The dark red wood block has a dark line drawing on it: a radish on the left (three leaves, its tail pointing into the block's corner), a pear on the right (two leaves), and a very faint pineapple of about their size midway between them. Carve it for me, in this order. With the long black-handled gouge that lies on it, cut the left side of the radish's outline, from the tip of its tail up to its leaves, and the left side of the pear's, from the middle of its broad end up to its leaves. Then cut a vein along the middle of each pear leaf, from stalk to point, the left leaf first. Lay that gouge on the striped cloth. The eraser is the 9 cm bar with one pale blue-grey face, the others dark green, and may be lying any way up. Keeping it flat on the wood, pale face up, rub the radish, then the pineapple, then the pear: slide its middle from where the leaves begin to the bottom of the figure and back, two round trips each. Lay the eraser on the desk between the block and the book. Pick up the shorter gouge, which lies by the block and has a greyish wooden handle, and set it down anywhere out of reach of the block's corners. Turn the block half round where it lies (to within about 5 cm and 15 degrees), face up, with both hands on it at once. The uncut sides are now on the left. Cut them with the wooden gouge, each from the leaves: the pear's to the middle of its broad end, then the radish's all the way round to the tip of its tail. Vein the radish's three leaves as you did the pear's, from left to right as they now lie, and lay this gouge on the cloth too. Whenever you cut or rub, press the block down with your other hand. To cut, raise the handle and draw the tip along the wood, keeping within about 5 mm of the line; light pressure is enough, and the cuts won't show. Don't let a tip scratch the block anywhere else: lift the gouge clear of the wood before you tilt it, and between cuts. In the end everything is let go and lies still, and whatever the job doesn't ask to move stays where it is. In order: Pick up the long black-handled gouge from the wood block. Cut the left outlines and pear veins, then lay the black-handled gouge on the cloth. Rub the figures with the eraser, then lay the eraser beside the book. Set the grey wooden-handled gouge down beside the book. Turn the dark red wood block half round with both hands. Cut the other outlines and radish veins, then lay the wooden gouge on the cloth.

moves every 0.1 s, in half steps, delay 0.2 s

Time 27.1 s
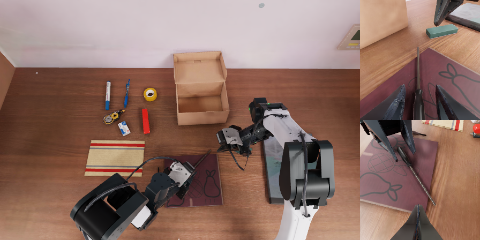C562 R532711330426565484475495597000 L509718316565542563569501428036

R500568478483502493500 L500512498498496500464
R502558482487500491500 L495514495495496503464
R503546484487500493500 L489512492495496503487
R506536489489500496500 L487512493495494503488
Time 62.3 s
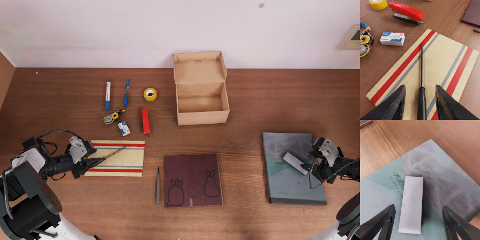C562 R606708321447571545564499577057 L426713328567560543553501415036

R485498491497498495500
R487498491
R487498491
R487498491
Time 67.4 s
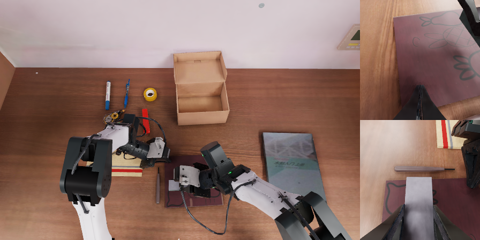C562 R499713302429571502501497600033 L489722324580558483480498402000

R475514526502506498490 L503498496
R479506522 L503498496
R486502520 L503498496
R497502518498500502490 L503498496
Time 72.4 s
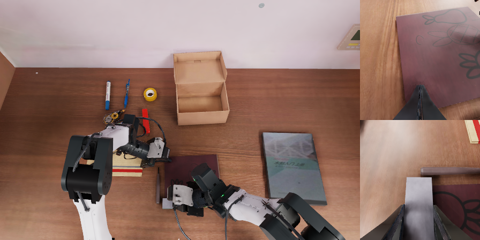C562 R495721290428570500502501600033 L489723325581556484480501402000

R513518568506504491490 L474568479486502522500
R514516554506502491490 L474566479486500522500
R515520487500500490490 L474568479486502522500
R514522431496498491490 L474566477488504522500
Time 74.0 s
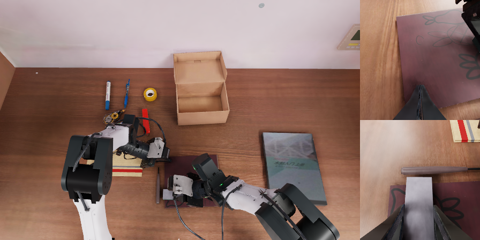C562 R495721298428570502503501600033 L489723325581556483480501402000

R537518521502502490490 L474566477486502522500
R559522501500504490490 L474566479484500521500
R580512518504504491490 L474566479486502522500
R593502535506504491490 L474568479488504522500
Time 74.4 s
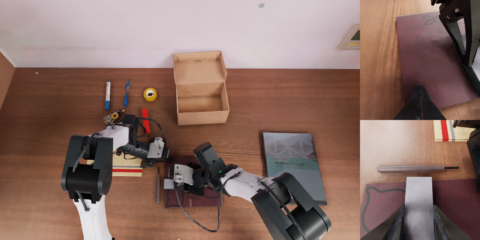C562 R497722305429570502503500600033 L489723325581556483480501402000

R588508530506502491490 L474568479488502522500
R571516522506500491490 L474566479486500522500
R540520471502494492490 L474566477486502522500
R519520426497492493490 L474566477488504522500
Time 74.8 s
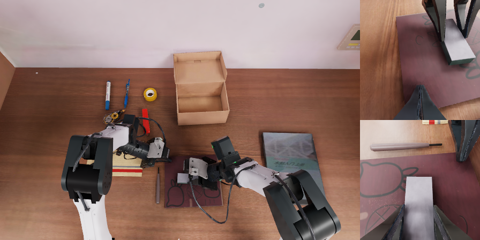C562 R509722310429570503506501600033 L489723325581556483480501402000

R516522387493494493490 L474566477486502522500
R520524365492498490490 L474566479485500524500
R518524379490500490490 L474566479488502522500
R518524400490504490490 L474566479488504522500
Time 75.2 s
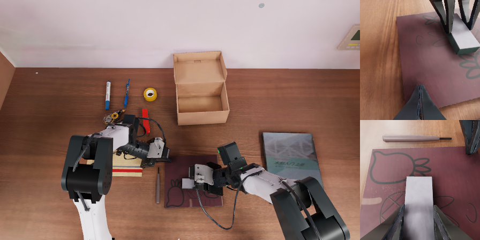C562 R512722303429570503502498600033 L489723325581556483480500402000

R516516469496508491490 L474566479488502522500
R514510521500510492490 L474566479485500524500
R512510555502508492490 L474566479488502522500
R508510575502506492490 L474566479489504522500
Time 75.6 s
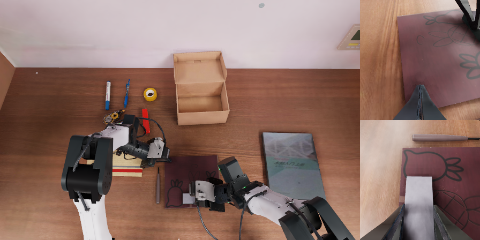C562 R512722293429570502501499600033 L489723325581556483480500402000

R507510579504504493490 L474566479488502522500
R505510576503502494490 L472566478485500524500
R506510560503500494490 L472566478486502522500
R506512544503500494490 L474566479488504522500
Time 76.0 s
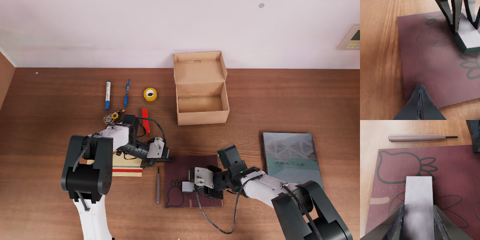C562 R512722304429571503504500600033 L489723325581556483480500402000

R506516481500498492490 L474566479488502522500
R506520426494498491490 L474566479485502524500
R515522391492498490490 L474566479488502522500
R518524367489500492490 L473566480489504522500
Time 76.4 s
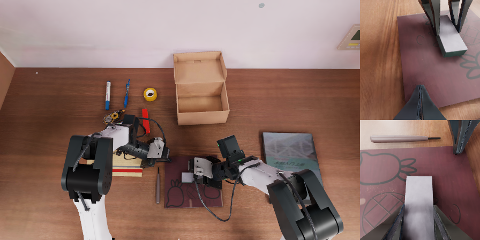C562 R511722310429570504504499600033 L489723325581556483480500402000

R519524383489502492490 L474566479488502522500
R520524400488504489490 L474566479485500524500
R517516467494506491490 L474566479488502522500
R512510521500508492490 L474566479489504522500
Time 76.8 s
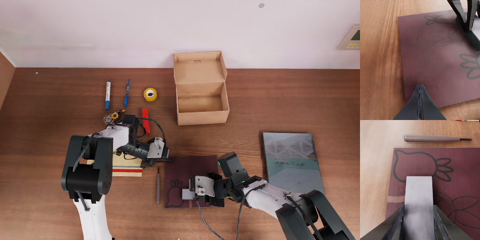C562 R512722295429570502501498600033 L489723325581556483480500402000

R510508555501508494490 L474566479488502522500
R506508575504506493490 L474566479485500524500
R507510577504504493490 L474566479488502522500
R506510575504502493490 L472566478489504522500
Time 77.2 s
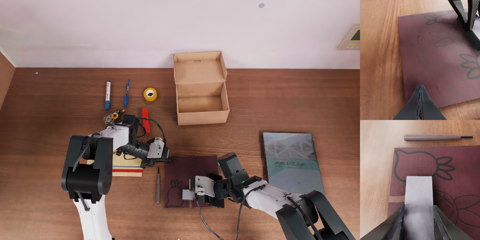C562 R512722297429570502503500600033 L489723325581556483480500402000

R505510558503500494490 L477554481491504523500
R506510544503500494490 L483542484495504524500
R500476522504498501490 L481542482495502526500
R493442513507496505490 L481542480495504526500
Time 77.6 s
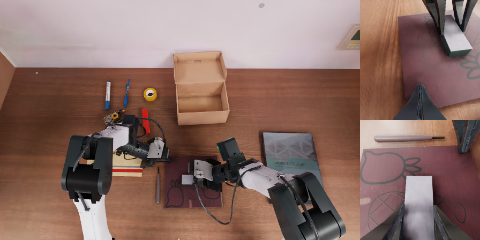C562 R511722309429571503504500600033 L489723325581556483480500402000

R529440516507496507490 L491516484495502515500
R564440527511498508490 L502488488493500503500
R572468528509498506490 L503488484493500503500
R558492517509494504490 L503488484495500505500
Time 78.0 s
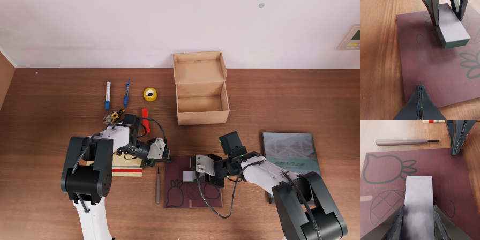C562 R515717312429571501504503600033 L489723324579558483479501402000

R533498509507492505490 L500494490495500503500
R520502504503492507490 L497500495
R508500500503494505490 L491506513496496499500
R501498496504494503490 L489510526499496494500
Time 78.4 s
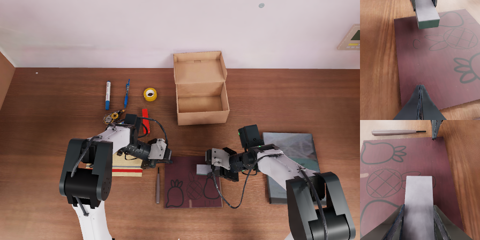C562 R525716316428569504505500600033 L490721323579559483478501402000

R495500483502496498490 L491508525501496494500
R493502474501498494490 L492510521
R495502473 L493514513
R497502475 L494516511
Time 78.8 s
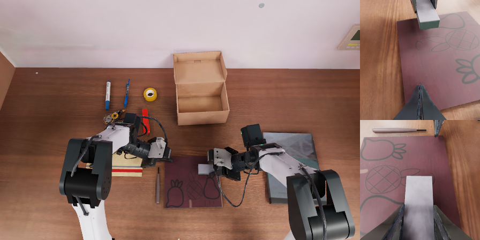C562 R526716316428569503503499600033 L490720324580557483479502402000

R500500482 L492516511
R500500482 L492516511
R500500482 L492516511
R500500482 L492516511
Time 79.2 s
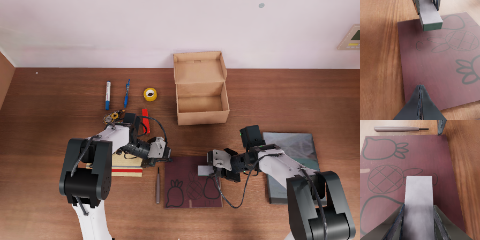C562 R526716315428570503503499600033 L490720324580557484479502402000

R500500482 L492516511
R500500482 L494514509
R498500487 L496510509
R499500494 L496510509
L496510509
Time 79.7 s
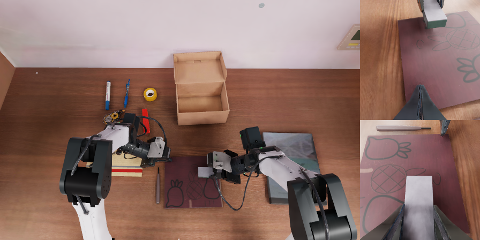C562 R526716313429570503503499600033 L490720324581557484479501402000

L496512507
L496512507
L495508505
L495506505
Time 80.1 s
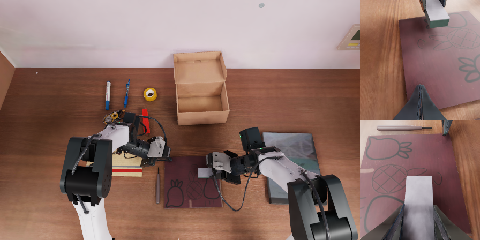C562 R526716313429571503503499600033 L490721325581557484479501402000

L497506506
L497506506
L497506504
L497506504
L497506504
L497506504
L497506504
L497506504
L497504504
hold
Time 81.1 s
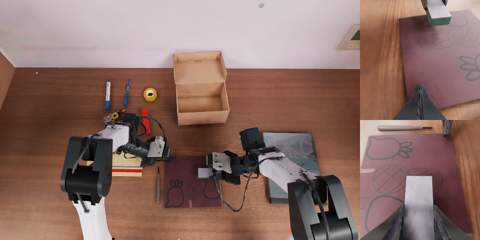C562 R526716313429571503503499600033 L490721325581557484479501402000

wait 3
R503512496497500504490 L533494486500502502500
R505524495495500507490 L567488470
R505532493493500507490 L581494461495500505500
R502538488491498506490 L580496457488498508500
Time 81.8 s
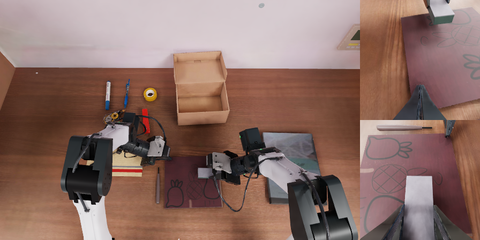C562 R526716313429570503503498600033 L491722326581557485479504402000

R504540489493498505490 L535522468485494515500
R504536491495500505490 L496552471480490520500
R505528493496500499490 L474564468480492527500
R507524493495500493490 L465578462481492535500
